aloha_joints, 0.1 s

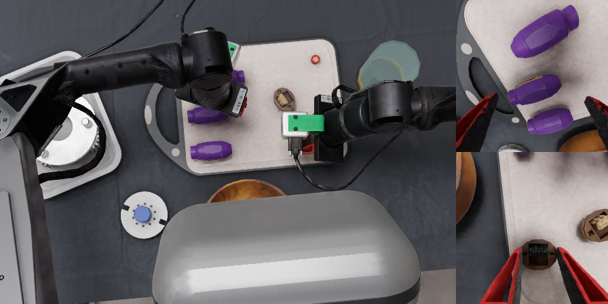R joints 13 136 -54 -30 -61 1, 331 -124 48, 6 42 -90, 99 -13 0, 36. L joints -24 168 -82 19 87 -61, 406 36 73, 0 -2 -100, -44 -90 1, 91. Camera 154 39 1038, 17 -2 -99, -12 -99 0
[-0.415, 2.939, -1.438, 0.337, 1.526, -1.061, 1.00, 0.221, 2.370, -0.947, -0.529, -1.064, 0.011, 0.39]

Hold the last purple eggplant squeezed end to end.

[-0.428, 2.938, -1.466, 0.324, 1.488, -0.598, 1.00, 0.205, 2.376, -0.958, -0.542, -1.060, 0.007, 0.15]
